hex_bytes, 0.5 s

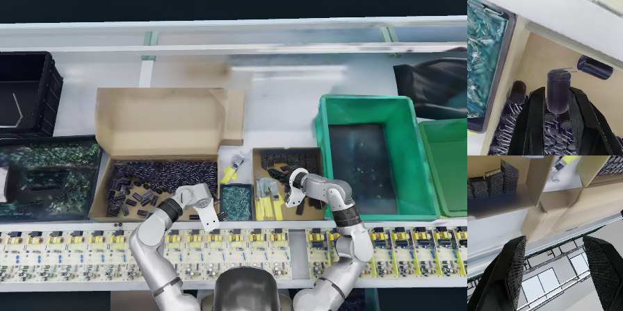R 126 838 310, -51 67 53, -86 -41 -31, 45. L -104 947 213, -2 100 1, -92 -1 -40, 17. Camera 1006, -1 92 39, 100 1 0

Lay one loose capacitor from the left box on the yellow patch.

933A5171B7E192D4E570484770C5F5ADD78BAA6DAF
